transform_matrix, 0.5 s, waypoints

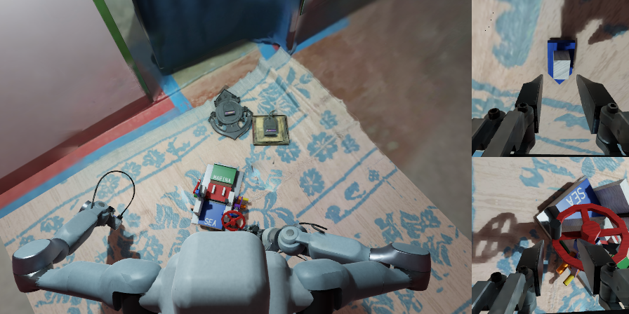R 193 -62 225, 19 51 -84, 65 57 50, 33. L 287 593 70, 12 21 -97, -87 49 0, 31. Camera 48 -24 1555, 35 0 -94, 0 -100 0
right matrix: -0.735 0.650 0.193 0.193 0.640 0.571 0.515 -0.062 0.224 0.502 -0.835 0.225; gripper: 0.033
left matrix: -0.477 -0.870 0.122 0.287 -0.844 0.492 0.213 0.593 -0.245 -0.001 -0.969 0.070; gripper: 0.031

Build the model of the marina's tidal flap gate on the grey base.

right matrix: -0.735 0.650 0.193 0.194 0.640 0.571 0.515 -0.062 0.224 0.502 -0.835 0.225; gripper: 0.034
left matrix: -0.478 -0.870 0.118 0.290 -0.844 0.492 0.213 0.605 -0.244 0.002 -0.970 0.030
